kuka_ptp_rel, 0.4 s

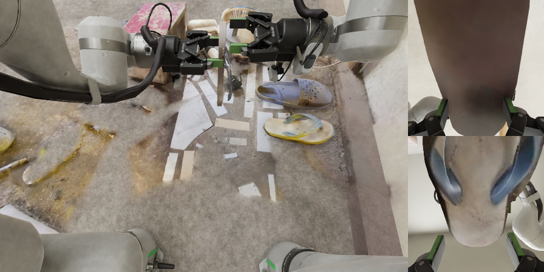R joints 10 6 -17 -128 87 83 50, 504 -15 378, -2 100 1, -100 -2 4, 90. L joints 8 8 -4 -131 -87 88 -41, 497 0 334, 0 -100 1, 100 0 -4, 76. Camera 72 -2 700, 44 7 -90, 8 -100 -4

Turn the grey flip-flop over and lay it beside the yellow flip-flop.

R: PTP_REL {A1 0.46, A2 0.56, A3 0.58, A4 -0.32, A5 0.75, A6 0.71, A7 -0.83}
R: GRIP(90.3)
L: GRIP(36.1)
